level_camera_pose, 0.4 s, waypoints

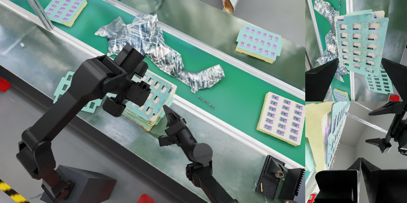R 58 633 241, -53 -18 83, -21 -92 -33, 0. L -59 597 295, 22 92 34, -49 40 -77, 86. Camera 855, 2 92 39, 100 -2 0
R514658310447482583479408467000 L485649324522592534451540423086

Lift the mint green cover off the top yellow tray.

R516659310447485583482406472015 L482651327523592533451540423063
